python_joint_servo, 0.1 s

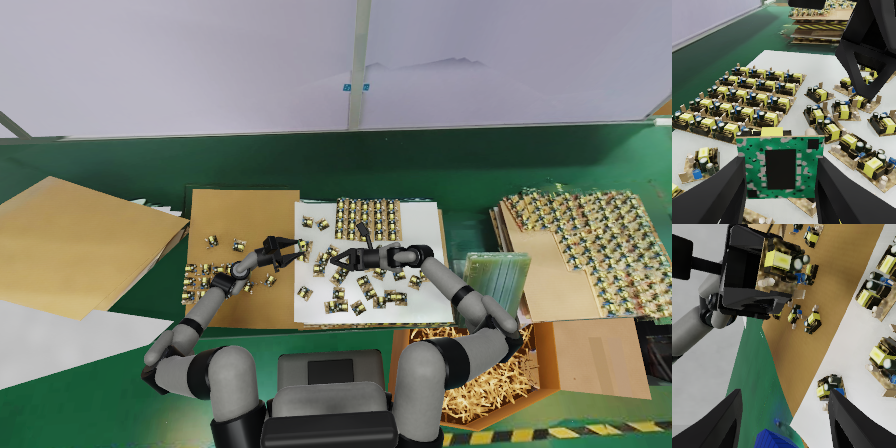R joints -28 52 -47 -100 92 41 -32, 400 -31 125, 7 96 -28, 30 -29 -91, 46. L joints -14 50 -39 -90 36 -26 -49, 452 81 110, 27 -96 -12, -96 -27 -5, 36. Camera 63 -5 1163, 40 -3 -91, -4 -100 1
right.servo_j([-0.487, 0.914, -0.817, -1.739, 1.604, 0.723, -0.565])
right.gripper.move(0.046)
left.servo_j([-0.249, 0.865, -0.677, -1.573, 0.634, -0.460, -0.851])
left.gripper.move(0.036)

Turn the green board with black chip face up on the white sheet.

right.servo_j([-0.423, 0.877, -0.810, -1.716, 1.730, 0.657, -0.521])
right.gripper.move(0.048)
left.servo_j([-0.205, 0.846, -0.664, -1.572, 0.697, -0.496, -0.853])
left.gripper.move(0.000)
